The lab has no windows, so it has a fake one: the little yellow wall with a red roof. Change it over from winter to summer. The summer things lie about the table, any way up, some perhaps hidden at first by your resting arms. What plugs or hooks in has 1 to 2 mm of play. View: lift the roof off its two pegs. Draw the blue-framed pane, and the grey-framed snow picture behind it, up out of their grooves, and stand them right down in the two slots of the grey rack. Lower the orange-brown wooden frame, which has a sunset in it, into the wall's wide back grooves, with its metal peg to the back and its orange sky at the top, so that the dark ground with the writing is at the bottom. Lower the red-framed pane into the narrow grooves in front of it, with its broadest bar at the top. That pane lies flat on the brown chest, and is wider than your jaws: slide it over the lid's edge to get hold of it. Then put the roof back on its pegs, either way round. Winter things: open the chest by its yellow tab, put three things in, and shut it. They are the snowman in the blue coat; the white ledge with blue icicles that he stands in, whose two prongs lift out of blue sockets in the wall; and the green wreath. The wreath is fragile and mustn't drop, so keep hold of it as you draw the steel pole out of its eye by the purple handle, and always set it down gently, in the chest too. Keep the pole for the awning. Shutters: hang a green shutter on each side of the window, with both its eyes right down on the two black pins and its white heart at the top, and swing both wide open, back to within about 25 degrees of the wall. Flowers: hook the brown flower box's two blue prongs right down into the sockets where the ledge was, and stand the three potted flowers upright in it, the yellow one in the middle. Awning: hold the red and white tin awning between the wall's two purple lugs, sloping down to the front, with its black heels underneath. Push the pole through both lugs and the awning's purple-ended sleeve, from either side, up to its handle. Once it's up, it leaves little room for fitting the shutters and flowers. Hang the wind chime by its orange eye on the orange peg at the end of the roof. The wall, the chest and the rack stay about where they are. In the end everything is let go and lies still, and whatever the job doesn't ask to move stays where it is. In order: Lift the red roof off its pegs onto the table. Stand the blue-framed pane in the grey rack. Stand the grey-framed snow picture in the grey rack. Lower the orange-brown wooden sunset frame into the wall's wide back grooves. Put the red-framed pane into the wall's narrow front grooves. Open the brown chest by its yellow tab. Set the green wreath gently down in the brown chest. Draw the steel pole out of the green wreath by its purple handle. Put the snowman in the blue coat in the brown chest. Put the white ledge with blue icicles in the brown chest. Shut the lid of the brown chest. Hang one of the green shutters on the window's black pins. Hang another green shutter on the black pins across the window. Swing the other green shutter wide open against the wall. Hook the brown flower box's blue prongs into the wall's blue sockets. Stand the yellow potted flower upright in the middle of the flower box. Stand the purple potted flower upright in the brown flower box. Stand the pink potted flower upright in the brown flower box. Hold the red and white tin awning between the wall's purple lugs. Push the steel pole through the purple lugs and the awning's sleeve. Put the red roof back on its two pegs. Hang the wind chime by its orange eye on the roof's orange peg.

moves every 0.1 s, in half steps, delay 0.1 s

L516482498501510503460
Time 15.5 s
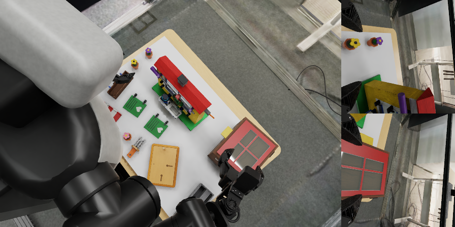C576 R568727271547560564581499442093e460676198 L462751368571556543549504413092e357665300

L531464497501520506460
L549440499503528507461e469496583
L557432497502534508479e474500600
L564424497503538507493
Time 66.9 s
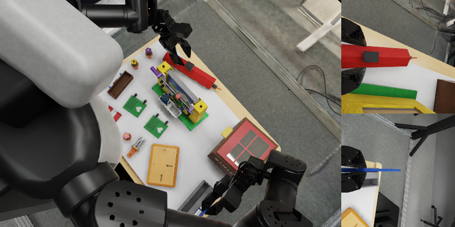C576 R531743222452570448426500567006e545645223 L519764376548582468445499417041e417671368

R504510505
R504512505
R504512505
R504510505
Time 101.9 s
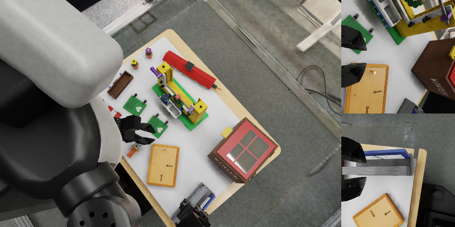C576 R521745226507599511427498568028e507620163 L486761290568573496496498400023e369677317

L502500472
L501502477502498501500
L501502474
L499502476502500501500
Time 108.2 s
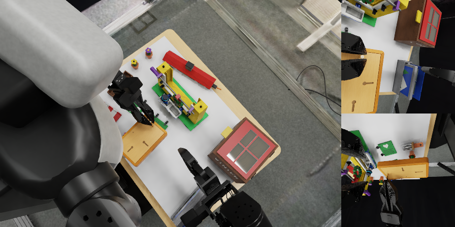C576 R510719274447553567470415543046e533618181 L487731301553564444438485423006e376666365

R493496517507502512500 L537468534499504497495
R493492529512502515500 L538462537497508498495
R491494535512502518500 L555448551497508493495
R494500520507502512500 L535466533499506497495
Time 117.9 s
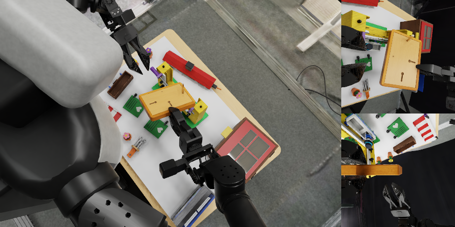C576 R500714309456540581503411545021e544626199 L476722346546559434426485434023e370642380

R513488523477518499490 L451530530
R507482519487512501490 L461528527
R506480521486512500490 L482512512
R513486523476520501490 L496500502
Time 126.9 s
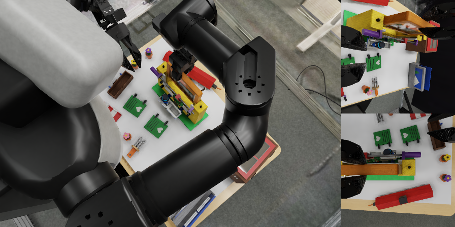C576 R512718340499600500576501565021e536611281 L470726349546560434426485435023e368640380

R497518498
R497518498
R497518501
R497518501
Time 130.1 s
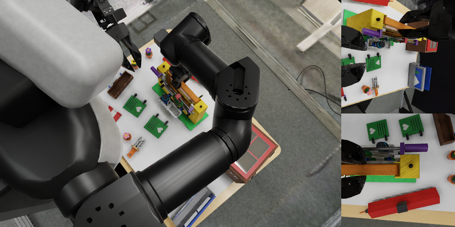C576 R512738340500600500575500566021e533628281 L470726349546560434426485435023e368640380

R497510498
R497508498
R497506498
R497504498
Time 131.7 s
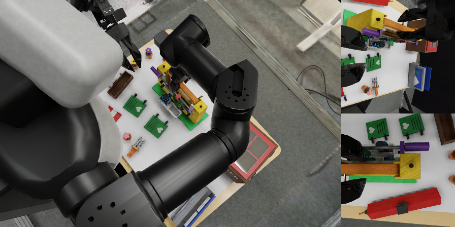C576 R512740340500600500575500566033e533630281 L470726349546560434426485435023e368640380

hold
hold
hold
hold
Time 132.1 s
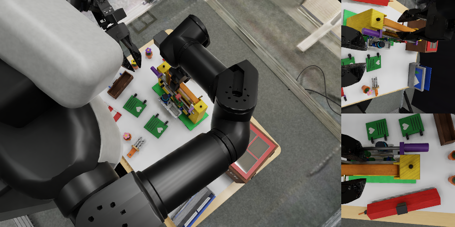C576 R511740340499600500575500566033e533629281 L470726349546560434426485435023e368640380

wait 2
R502474501
R502450501
R515446503501500498467
R520456499502498497467
R543476486506494494477
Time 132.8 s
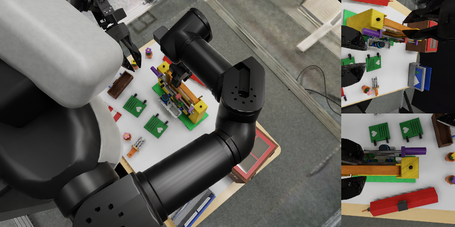C576 R513731339500600500575500566005e536625278 L470726349546560434426485435023e368640380

R560490478510492492495
R555498475506496494500
R549498477506494494500
R560498475508492491500
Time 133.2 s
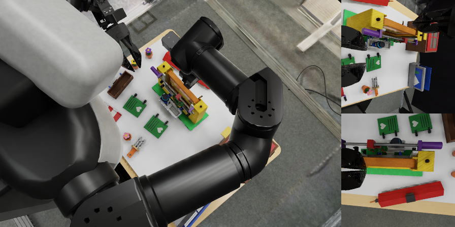C576 R523730335503600507571493570000e543621270 L470726349546560434426485435023e368640380

R572500468508492491500e532492437
R548500479506496494500e523498455
R543502476505496496500
R554500473509492494500
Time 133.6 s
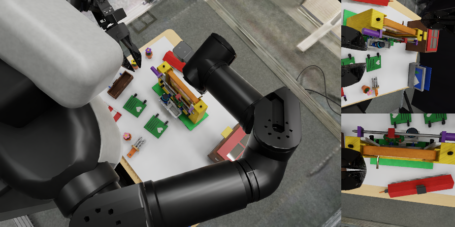C576 R533730331507599513567485572000e548619260 L470726349546560434426485435023e368640380

R574498465508494491500
R547500476504494493500
R547500476504494493500
R557498476509492494500
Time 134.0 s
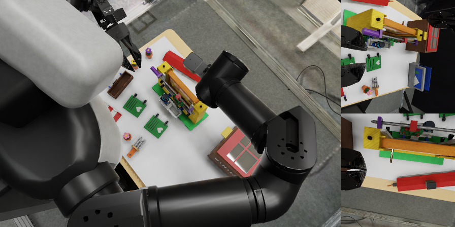C576 R544730327511597520563478575000e551617250 L470726349546560434426485435023e368640380

R574500465508494491500e514496432
R548500475504496493500e507502454
R539504471505496496500
R546508463508492496500
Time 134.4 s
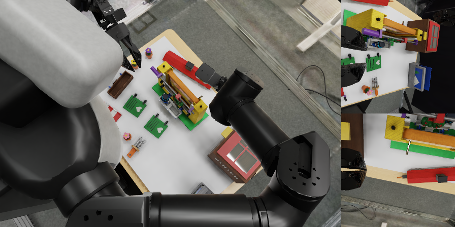C576 R555729322514595527558470576000e553616239 L470726349546560434426485435023e368640380

R567506453507494493500
R545502472506496494500
R545504465504496493500
R550504457508494491500
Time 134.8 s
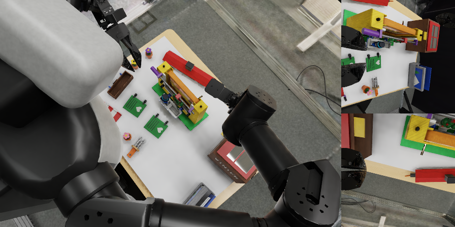C576 R565730316516593533552464577000e553615229 L470726349546560434426485435023e368640380

R560508442508496491500e492508425
R538506461505496496500e493508450
R533512457505498496500
R541514450507494493500
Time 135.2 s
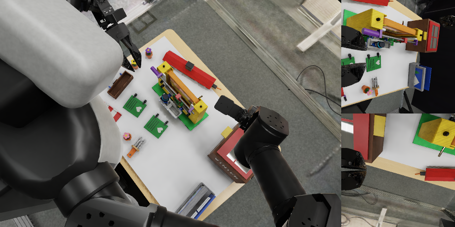C576 R573731308519590540547456576000e552616217 L470726349546560434426485435023e368640380

R553516435507494493500
R536510457505496496500
R541508457504498493500
R546506453508494491500
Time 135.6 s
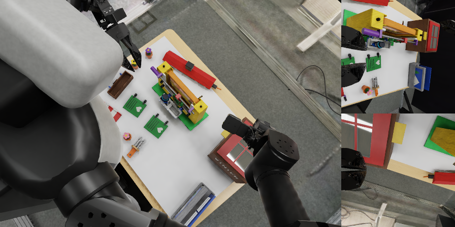C576 R581733299520586546542450576000e549617208 L470726349546560434426485435023e368640380

R558512435508496491500e482514452
R540510455503498495500e487514469
R536512454503498495500
R536510457509492494500
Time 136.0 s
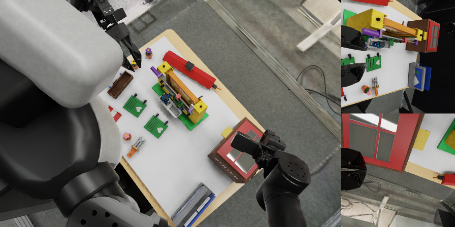C576 R589733291522582552536443574000e547618202 L470726349546560434426485435023e368640380

R545516443506496494500
R535516451502498497500
R520510470
R517510475499498497500
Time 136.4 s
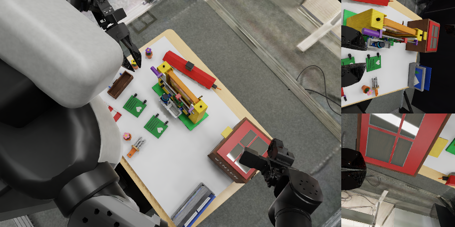C576 R596735283523579556532439573000e546619200 L470726349546560434426485435023e368640380

R516510477502496497500
R518512473
R512510479499498497500
R508508484
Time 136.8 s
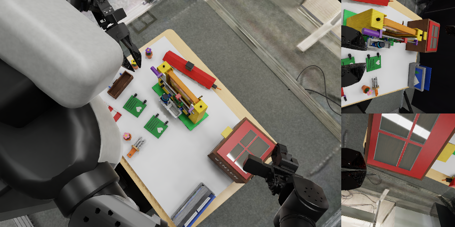C576 R599735280524578558529437572000e545620200 L470726349546560434426485435023e368640380

R507508483501498498500
R508508484
R509510482
R506508487500498500500
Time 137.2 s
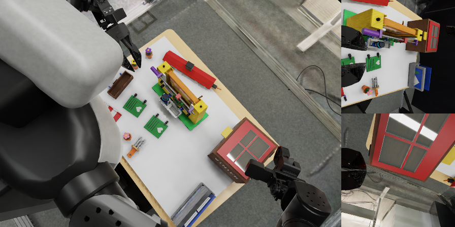C576 R601736277524577560528436571000e545620200 L470726349546560434426485435023e368640380

R503506492
R500508493
R498506496
R498506496
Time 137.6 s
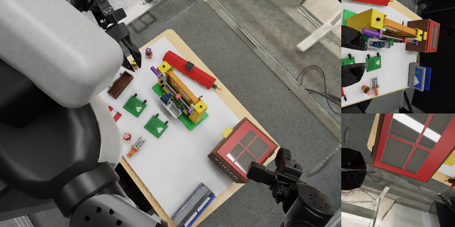C576 R601736277524576560528435571000e545621200 L470726349546560434426485435023e368640380

R498506496
R499506497
R499506497
R498504499e496506495
R498504499e496506492
R499502497
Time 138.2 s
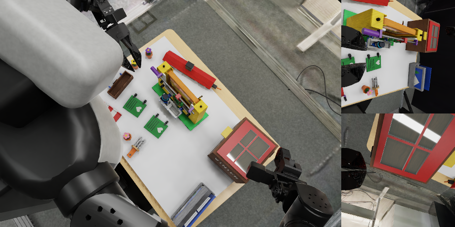C576 R601736277523576560527435571000e545621200 L470726349546560434426485435023e368640380

R501502496
R501502496
R501502496
R501502496
R501502496
R501502496
R501502496
R499502497
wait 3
R498524499
R498546499
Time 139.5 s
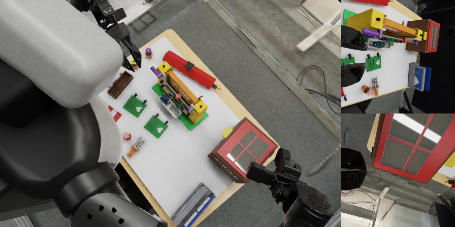C576 R601738276524576560528435571000e545623201 L470726349546560434426485435023e368640380

R496546499
R494536498
R491520506
R488512511
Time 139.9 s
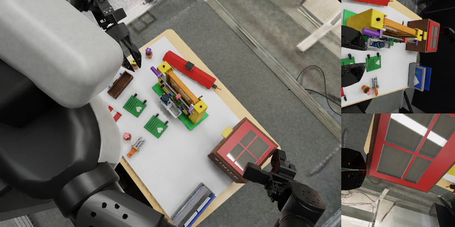C576 R601745277524577560528436572000e546626204 L470726349546560434426485435023e368640380

R476506522
R468502529
R462500535
R462498535
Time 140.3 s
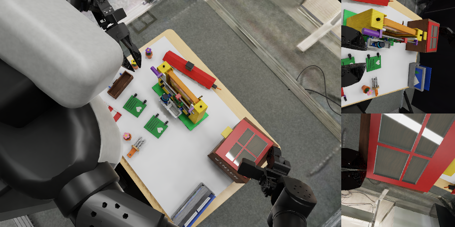C576 R597746281525577559528436571000e546626204 L470726349546560434426485435023e368640380

R473498523e496504492
R477498521e496506492
R479502517
R474502521
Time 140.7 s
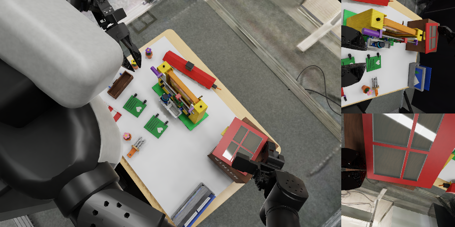C576 R592745285524577560528436571000e546626203 L470726349546560434426485435023e368640380

R481502514
R486500514
R487500513
R484500516
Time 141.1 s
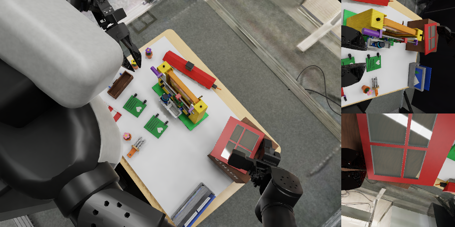C576 R590745287524577560528436571000e546627203 L470726349546560434426485435023e368640380

R484500516
R483500515
R483502515
R488502511
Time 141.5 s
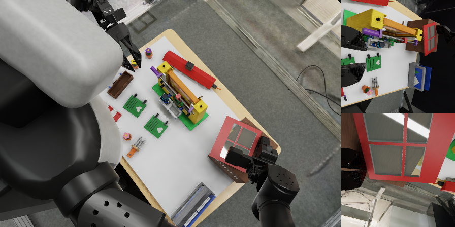C576 R588745289524577560528436571000e546627204 L470726349546560434426485435023e368640380

R491502506
R493502503
R495502504
R495502504
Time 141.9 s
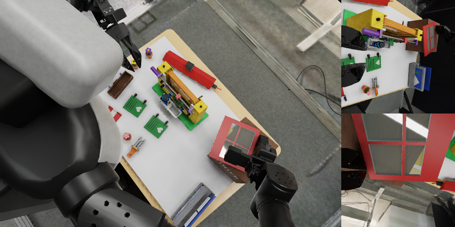C576 R587745290524577560528436571000e546627204 L470726349546560434426485435023e368640380

hold
hold
hold
R502478497501502498500
R508456491
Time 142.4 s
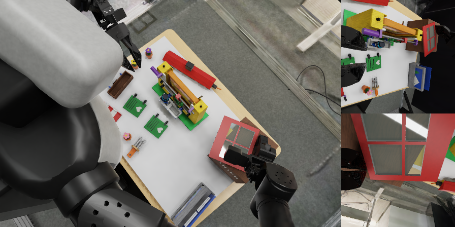C576 R586745289524577559528436572000e546626203 L470726349546560434426485435023e368640380

R515452496506506494500
R518460502512512489500
R505468503517516485500
R501472498518518483500
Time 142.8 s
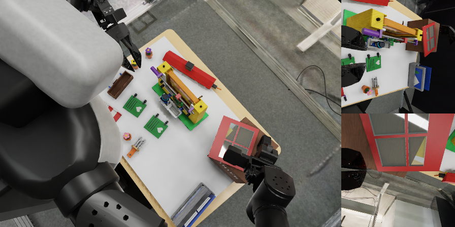C576 R589736289534570563528429564000e543625197 L470726349546560434426485435023e368640380

R482480495520520484532
R475480498521522483532
R446490495520520484526
R427496494520518484510
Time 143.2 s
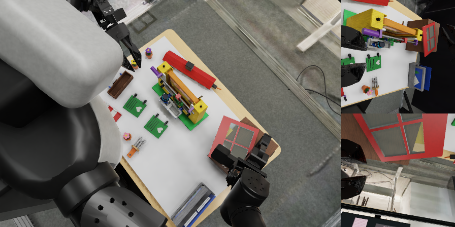C576 R585731288554553565526416547030e541628195 L470726349546560434426485435023e368640380

R443504498512510493500
R445506499509508494500
R446494495514514486500
R425506498513512492500e482558509
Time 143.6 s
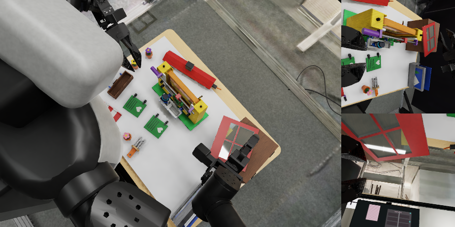C576 R573731287564541564522409536032e540636198 L470726349546560434426485435023e368640380

R430506494513512492500e473566508
R430502494515514488500
R432504493513514492500
R433504496513514492500
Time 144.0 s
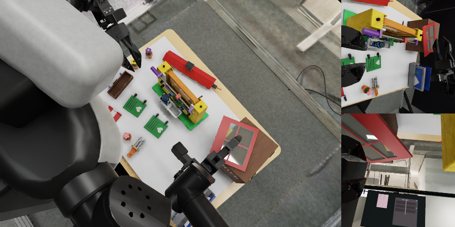C576 R559731286573530561518405525032e534650201 L470726349546560434426485435023e368640380

R433500492513516487500
R436506491512514489500
R437514489514516490500
R438518488514518486500e396576493
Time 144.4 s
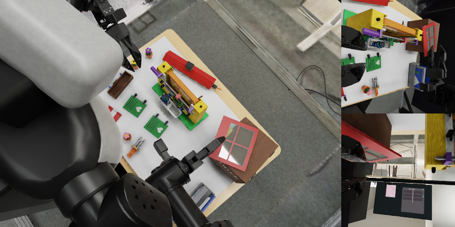C576 R546730285582516556510401512032e523664203 L470726349546560434426485435023e368640380

R456518490508512491500e415554487
R473536482505512496500
R487536491508512491500
R484538494506510492500
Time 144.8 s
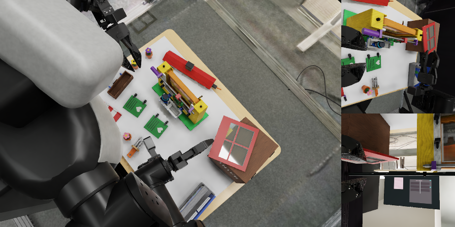C576 R538736284587507549505400504032e508674203 L470726349546560434426485435023e368640380

R494522494502504494500e451520498
R502516497501502496500e455514492
R502524489501506498500
R502522494502504497500
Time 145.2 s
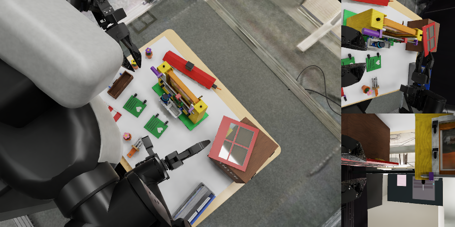C576 R537740284588504547503400502032e500678204 L470726349546560434426485435023e368640380

R502516497
R504514498501502496500e466510501
R503512499e458510498
R501518491501504498500
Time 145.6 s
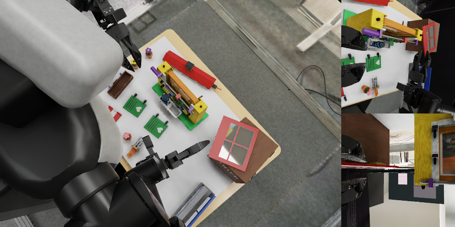C576 R537743284589501546501400500032e495680206 L470726349546560434426485435023e368640380

R503516492
R504508498
Re486502500
Re487502498
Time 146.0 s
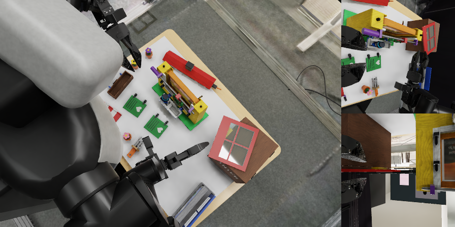C576 R537745284589500546500400499032e492681206 L470726349546560434426485435023e368640380

R502502494
hold
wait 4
R521498509
R535498516
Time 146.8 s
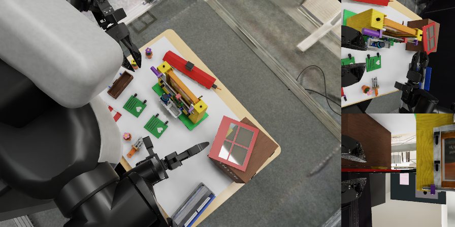C576 R538746283589501545501400500032e491681206 L470726349546560434426485435023e368640380

R542494521
R526494512e496502502
R519496511e493502500
R516502506
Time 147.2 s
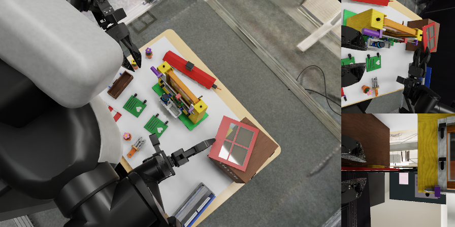C576 R544745286589500545500400500032e493681207 L470726349546560434426485435023e368640380

R516500508
R518496512
R519496511
R515496510
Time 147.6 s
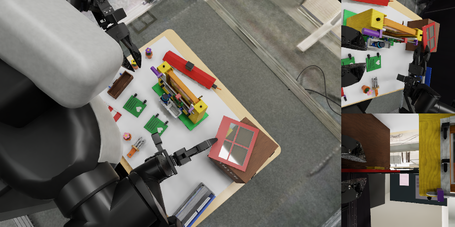C576 R546746287589501545501400500032e493681208 L470726349546560434426485435023e368640380

R513496509
R515496510
R515496510e496502502
R510496507500500500483e494502501
